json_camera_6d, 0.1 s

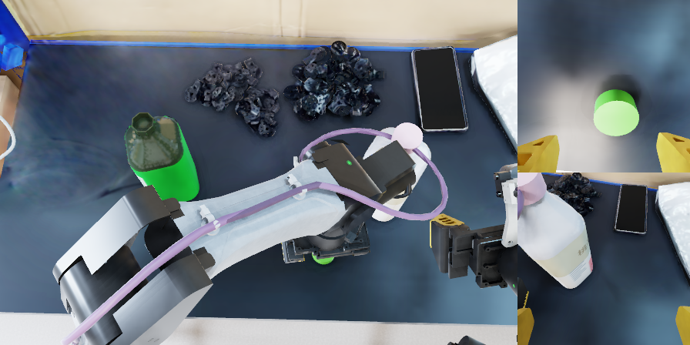R 265 50 630, -9 -46 88, 98 -17 1, 90. L 90 105 780, 2 38 92, 99 -12 3, 60. Camera 815, -4 -37 -93
{"right": {"position": [0.265, 0.050, 0.630], "rotation": [-0.146, -0.870, -0.471, 0.985, -0.172, 0.013], "gripper": 0.090}, "left": {"position": [0.090, 0.105, 0.780], "rotation": [-0.121, -0.916, 0.382, 0.992, -0.120, 0.026], "gripper": 0.060}}

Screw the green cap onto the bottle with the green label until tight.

{"right": {"position": [0.265, 0.050, 0.630], "rotation": [-0.146, -0.870, -0.471, 0.985, -0.172, 0.013], "gripper": 0.091}, "left": {"position": [0.096, 0.109, 0.793], "rotation": [-0.117, -0.919, 0.376, 0.992, -0.122, 0.010], "gripper": 0.059}}
